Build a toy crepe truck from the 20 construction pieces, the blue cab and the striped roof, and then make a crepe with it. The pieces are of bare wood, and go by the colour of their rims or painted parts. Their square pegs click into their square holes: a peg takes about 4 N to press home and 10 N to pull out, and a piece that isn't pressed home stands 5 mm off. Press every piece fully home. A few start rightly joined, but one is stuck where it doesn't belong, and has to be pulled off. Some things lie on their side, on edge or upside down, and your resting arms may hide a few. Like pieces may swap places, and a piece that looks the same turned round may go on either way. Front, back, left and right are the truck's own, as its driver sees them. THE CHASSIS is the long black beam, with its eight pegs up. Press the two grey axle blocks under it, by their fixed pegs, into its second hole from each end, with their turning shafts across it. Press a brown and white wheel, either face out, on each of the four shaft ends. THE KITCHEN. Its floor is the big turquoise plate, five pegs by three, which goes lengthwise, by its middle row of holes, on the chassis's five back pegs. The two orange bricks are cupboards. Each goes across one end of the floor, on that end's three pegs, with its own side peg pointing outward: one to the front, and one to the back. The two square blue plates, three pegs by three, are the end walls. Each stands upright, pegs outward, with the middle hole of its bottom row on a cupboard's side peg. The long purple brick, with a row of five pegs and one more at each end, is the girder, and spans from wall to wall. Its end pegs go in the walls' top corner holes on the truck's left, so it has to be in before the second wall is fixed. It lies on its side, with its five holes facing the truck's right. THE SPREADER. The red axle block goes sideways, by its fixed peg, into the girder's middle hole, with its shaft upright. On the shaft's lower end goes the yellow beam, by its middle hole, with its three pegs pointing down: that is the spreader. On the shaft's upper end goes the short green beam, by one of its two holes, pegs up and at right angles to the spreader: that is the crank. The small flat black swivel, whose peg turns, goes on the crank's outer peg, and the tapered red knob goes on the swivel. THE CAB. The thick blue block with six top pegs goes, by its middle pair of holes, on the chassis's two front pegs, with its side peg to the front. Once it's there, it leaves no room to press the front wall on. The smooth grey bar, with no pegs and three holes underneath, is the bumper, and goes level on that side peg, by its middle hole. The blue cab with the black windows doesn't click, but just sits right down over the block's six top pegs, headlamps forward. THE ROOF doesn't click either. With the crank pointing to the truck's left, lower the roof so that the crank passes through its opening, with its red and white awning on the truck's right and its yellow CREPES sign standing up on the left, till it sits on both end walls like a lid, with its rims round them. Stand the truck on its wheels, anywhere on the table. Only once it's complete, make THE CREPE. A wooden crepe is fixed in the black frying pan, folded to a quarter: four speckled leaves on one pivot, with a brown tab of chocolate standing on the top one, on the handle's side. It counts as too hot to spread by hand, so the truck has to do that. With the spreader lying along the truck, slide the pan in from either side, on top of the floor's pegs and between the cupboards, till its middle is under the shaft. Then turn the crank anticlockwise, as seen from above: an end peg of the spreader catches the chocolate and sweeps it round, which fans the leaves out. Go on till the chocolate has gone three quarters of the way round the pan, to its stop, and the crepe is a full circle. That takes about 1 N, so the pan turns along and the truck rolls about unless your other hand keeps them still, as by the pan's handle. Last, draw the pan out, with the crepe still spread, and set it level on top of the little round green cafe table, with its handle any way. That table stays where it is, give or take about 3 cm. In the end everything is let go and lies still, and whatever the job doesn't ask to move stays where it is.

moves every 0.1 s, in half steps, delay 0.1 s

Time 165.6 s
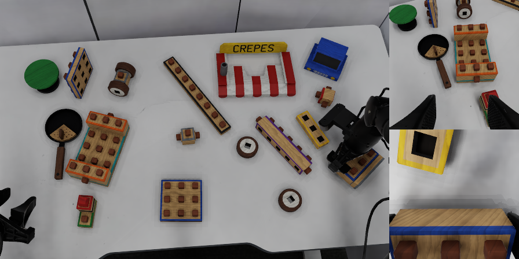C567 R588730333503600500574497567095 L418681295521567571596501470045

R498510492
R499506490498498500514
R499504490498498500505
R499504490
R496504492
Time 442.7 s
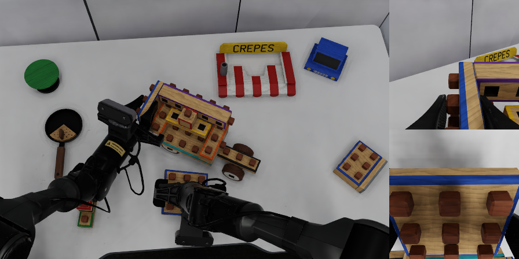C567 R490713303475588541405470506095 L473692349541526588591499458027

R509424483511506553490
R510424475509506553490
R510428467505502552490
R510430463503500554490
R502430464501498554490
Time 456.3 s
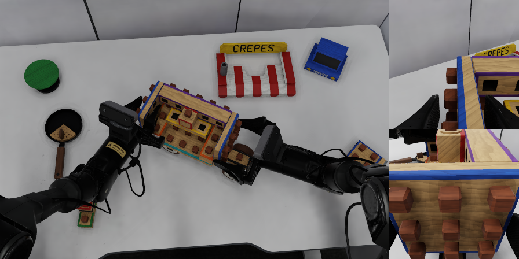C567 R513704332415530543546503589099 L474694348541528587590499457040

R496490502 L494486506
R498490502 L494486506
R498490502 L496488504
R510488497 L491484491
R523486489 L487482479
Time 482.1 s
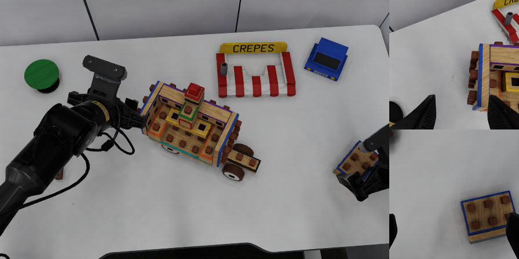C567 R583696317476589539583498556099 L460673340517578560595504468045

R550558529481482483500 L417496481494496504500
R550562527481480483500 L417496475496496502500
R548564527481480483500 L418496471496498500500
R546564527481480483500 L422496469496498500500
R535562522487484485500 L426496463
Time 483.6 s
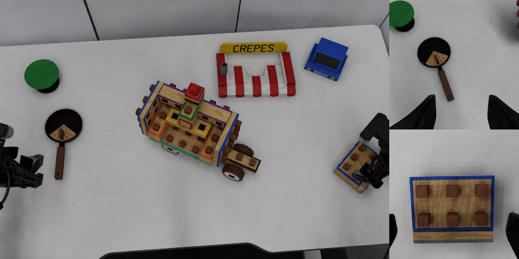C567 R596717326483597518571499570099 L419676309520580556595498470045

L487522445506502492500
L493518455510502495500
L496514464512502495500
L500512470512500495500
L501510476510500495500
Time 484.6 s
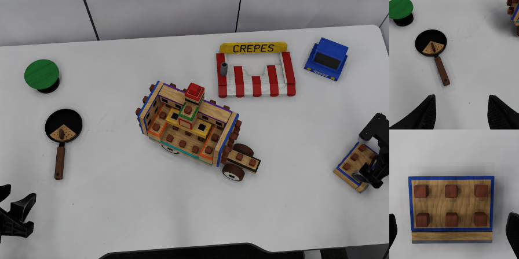C567 R596718326484597518571499571099 L418681295521570568595500470045

L503504490508500496500
L502502496
hold
hold
hold
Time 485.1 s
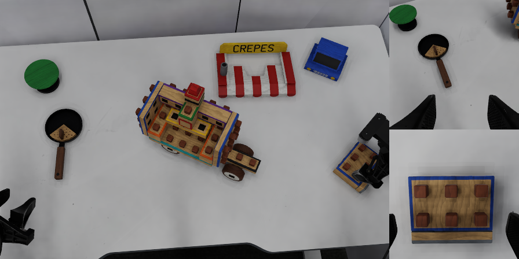C567 R596718326484597518571499571099 L418680294521567571595501470045

R500508500
R498516502
R498520504
R496518504
R498510504
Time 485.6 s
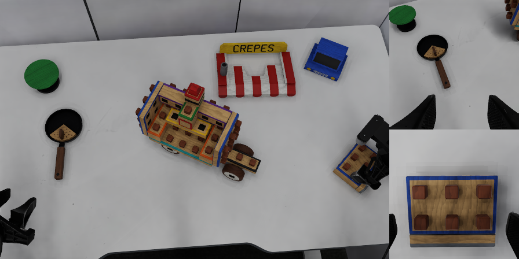C567 R596720326484597517571499571099 L418680294522567571595501470045

R496510504
R496512506
R496512506
R496508506
R496502504
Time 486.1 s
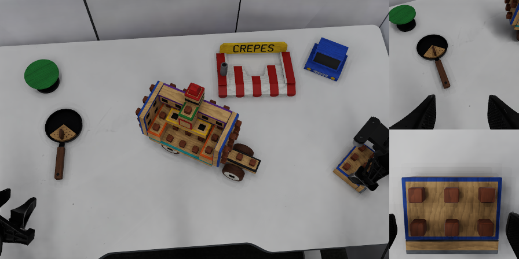C567 R595723326484597517570499571099 L418681294522567571595500470045

R496500504
R498500504
R498498504
hold
hold
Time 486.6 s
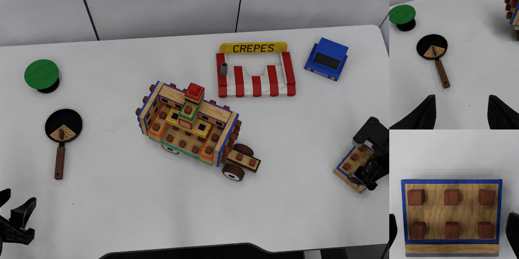C567 R595723326484597517571499571099 L418681294522567571595500470045

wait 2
R500502502
R500504502
R498512504
R496518504
R496520504
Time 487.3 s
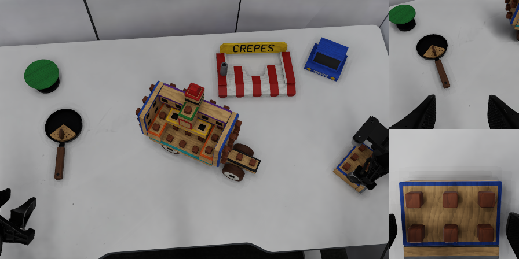C567 R595724327484597517571499571099 L418681294522567571595500470045

R496520504
R496512502
R496512502
R496514502
R496514502
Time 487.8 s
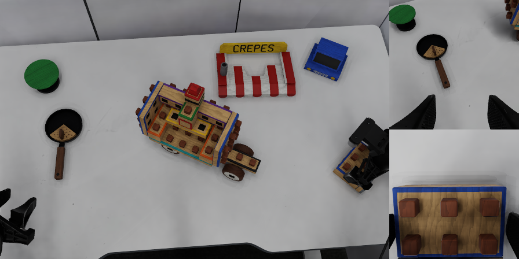C567 R594728328484597517571499571099 L418681294522567571595500470045

R496510500
R498504500
hold
hold
R498502500498500498460
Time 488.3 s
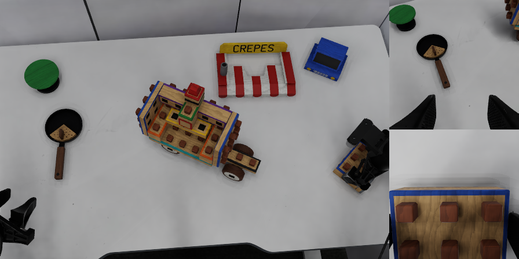C567 R594728328484597517571499571099 L418681294522567571595500470045

R498502500498500498460
R500502500500500500460
R500502500500500500460
R500502500500498498460
hold
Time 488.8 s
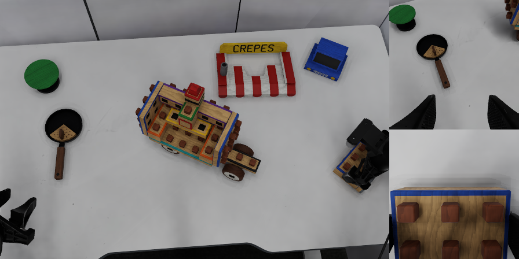C567 R594728328484597517571499571095 L418681294522567571595500470045

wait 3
R500484500
R500466500
R482442495
R471418490502498500490
R451418483504496500490
R439430476504494500490
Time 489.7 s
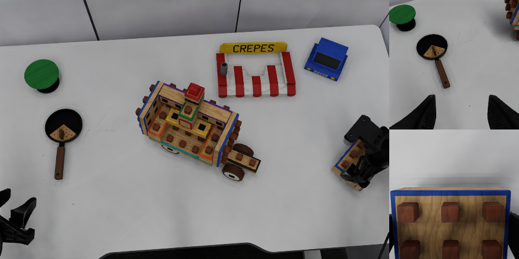C567 R589720327485597518569497572095 L418681294522567571595500470045

R434444470504492500490
R430452470502492500490
R425456475502490500490
R429460480502492502490
R429464486502492502490
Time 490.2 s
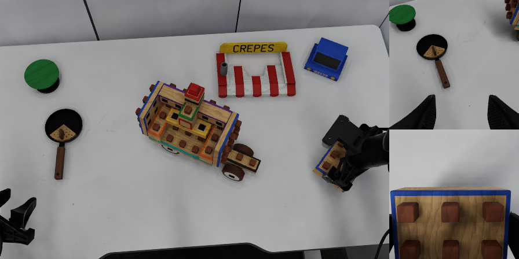C567 R573711324485597520563494577095 L418681294522567571595500470045

R424466491500490502490
R422466495500490502490
R422466495500490502490
R424462497502490502490
R424462497504490502490
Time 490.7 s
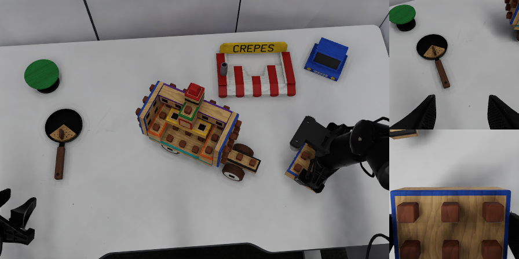C567 R554707322481597517555496583095 L418681294522567571595500470045

R424466501502490502490
R422470505502492502490
R427474508500492502490
R431486514496494502490
R441494518496496500490
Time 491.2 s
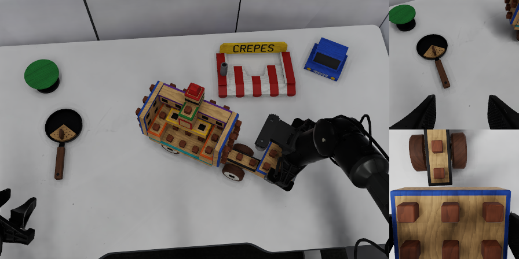C567 R538705323479596516549496587095 L418681294522567571595500470045

R449498519496496500490
R459496516
R469494514498498500490
R479496513
R487500511
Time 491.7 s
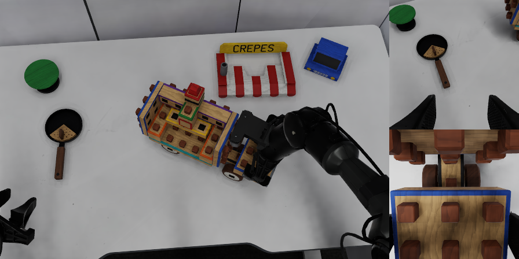C567 R528707325479597512546498589095 L418681294522567571595500470045

R492500507498500500490
R491500509
R491498513
R491498513
R491494515
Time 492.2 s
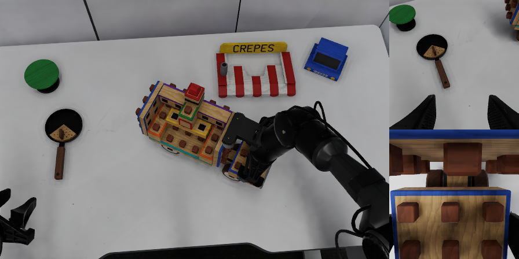C567 R526711324480598510545500589095 L418681294522567571595500470045

R495490516
R499486514
R501486514
R501486514
R501484512
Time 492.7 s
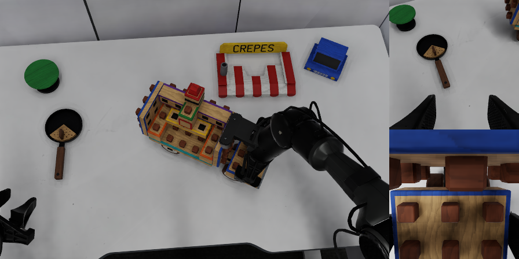C567 R526711325480597510545500589095 L418681294522567571595500470045

R501488510
R504492506
R502494504
R502494502
R502496500
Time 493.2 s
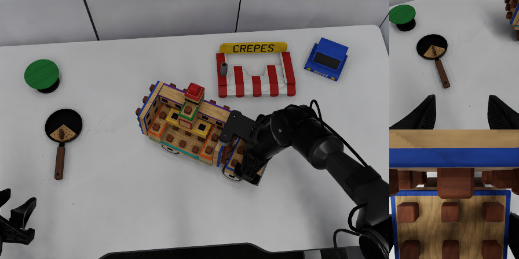C567 R525710326479597512545499589095 L418681294522567571595500470045

R504496500
R504498500
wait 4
R504502498
R506506498
R506508498
R504508498
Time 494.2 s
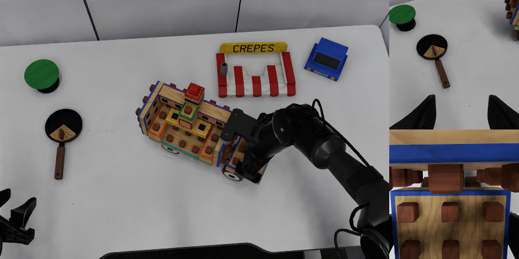C567 R526709327479597512546499589095 L418681294522567571595500470045

R502510496
R500510496
R500510496
R500508498
R500508498
R500508498
R500506500
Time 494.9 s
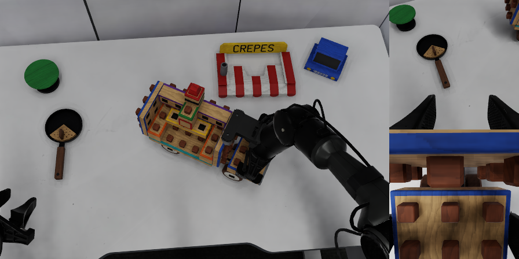C567 R526710326480597512546499589095 L418681294522567571595500470045

R498504500
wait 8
R496500500
R496500500
R496500500
hold
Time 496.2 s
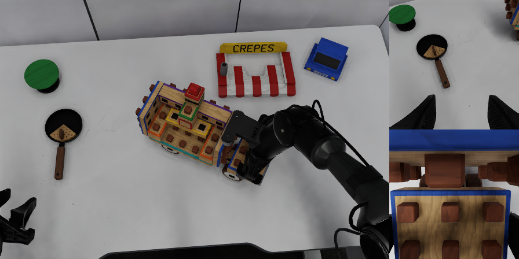C567 R526711326480597512546499589095 L418681294522567571595500470046

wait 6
R496498502
R496498502
R494498502
R496498502
R496498502
hold
hold
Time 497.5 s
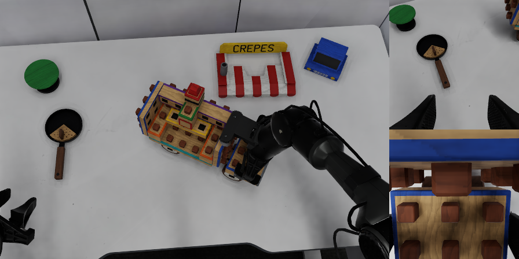C567 R525711326480597512546499589095 L418681294522567571595500470046

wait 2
R502498504
R504500504
R504502502
R504502500
hold
R502504500
R502504500
R502504500
R502504498
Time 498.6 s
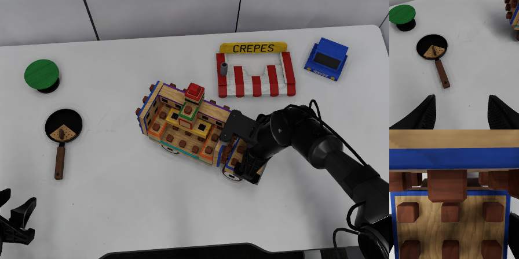C567 R525711327480597512546499589095 L418681294522567571595500470046

R502506498
R502506498
R502508496
R502510496
R502510496
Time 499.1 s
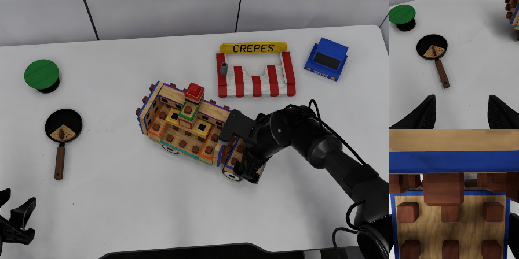C567 R525711327479597513546498589095 L418681294522567571595500470046

R502510494
R502510494
R502510494
R502510494
R502510492
R502510494
R502508494
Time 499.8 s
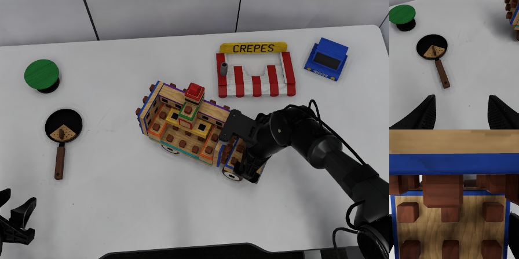C567 R525711328479597513546498589095 L418681294522567571595500470046

R502508494
R502508494
R502508494
R502508494
R502508494
R502508494
R502508494
R502508494
R504500494
R502494494
R502488494
R502480494
R502482494
R502482498
R502482500
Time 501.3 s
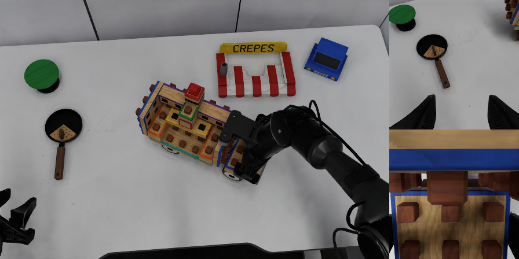C567 R525711327479597512545498589095 L418681294522567571595500470046

R502482500
R502482502
R502482502
R502482504
R500484506
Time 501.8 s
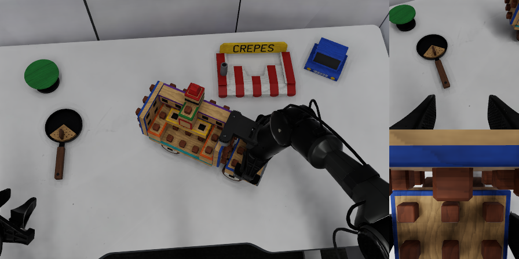C567 R525710326480597511545500589095 L418681294522567571595500470046

R500490504
R502494504
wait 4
R502504498
R504508496500498502490
R504510494
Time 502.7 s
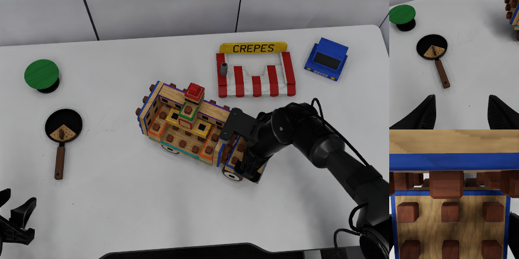C567 R526709327479597512546499589095 L418681294522567571595500470046

R504514494
R498512496
R496510498
R496508498
R496508498
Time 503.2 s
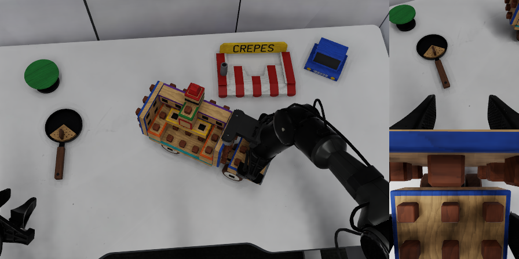C567 R527710326480597511545499589095 L418681294522567571595500470046

R496508498
R496508500
R496506500
R498504500
R500504498
hold
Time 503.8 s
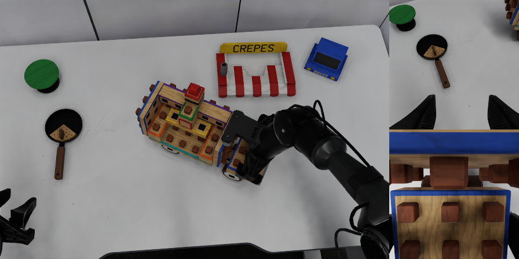C567 R526711326479597512545499589095 L418681294522567571595500470046

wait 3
R498502502
R498502504
R498502504
R498502504
R498500504
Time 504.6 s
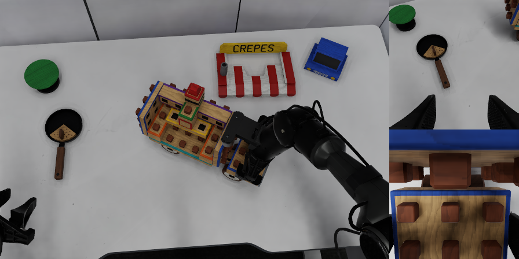C567 R526711326479597512545499589095 L418681294522567571595500470046

R498500504
R498502502
R498502502
R498504502
R498504500
R500506500
R500506498
R500506498
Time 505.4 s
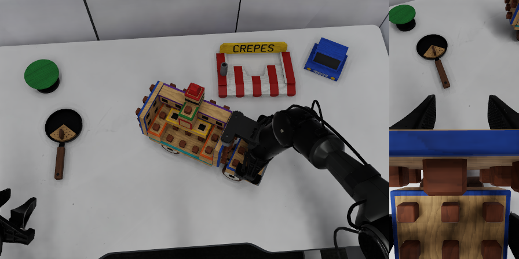C567 R526712327479597511545499589095 L418681294522567571595500470046

R500506500
R500504498
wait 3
R505518488494500498490
R509536479488500495490
R512548473484498493490
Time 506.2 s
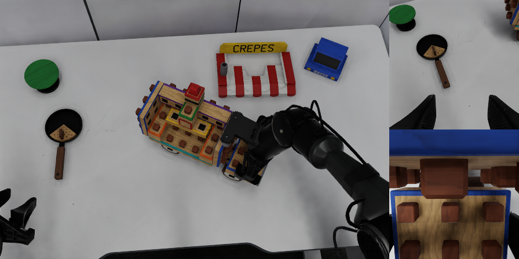C567 R526713327479597511545499589095 L418681294522567571595500470046

R516558465481498491490
R516554465483498491490
R514548467483498491490
R514544467483498491490
R514544467483498491490
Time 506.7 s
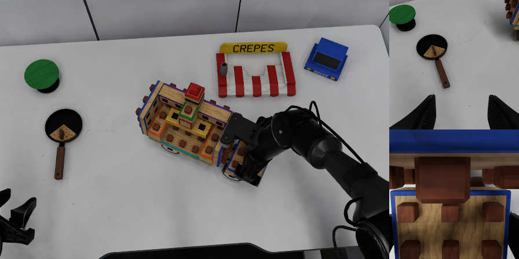C567 R526714327479597511545499589095 L418681294522567571595500470046

R509530477488500495490
R505514488494500498490
R502506494498500498490
R500498500502500500490
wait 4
R512500493
R523500489
R543502481
R556502473
R570502466
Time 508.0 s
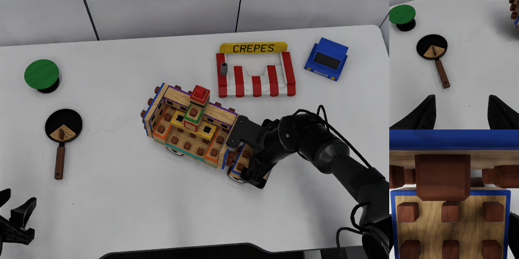C567 R531714324478597512546499589095 L418681294522567571595500470046

R576502463
R564502470
R564502470
R570502466498498498490
R552502475
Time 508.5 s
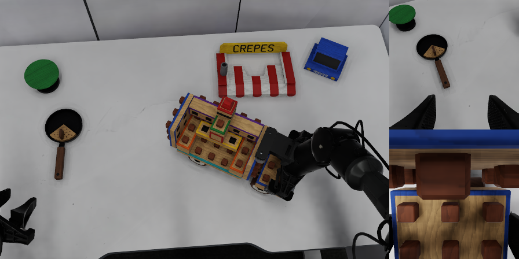C567 R545714318478597513546499589095 L418681294522567571595500470046

R543502479
R541502479
R539502478
R535502480
R521502487
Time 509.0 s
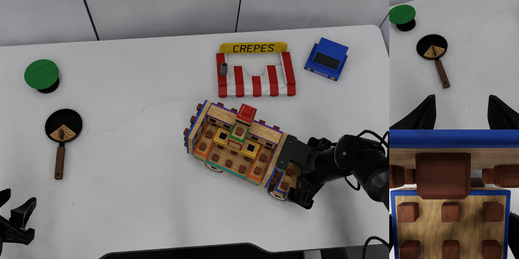C567 R553714314479597513546498589095 L418681294522567571595500470046

R511502491
R504502492
R504502492
R504502492496498500514
R504502492496498500505
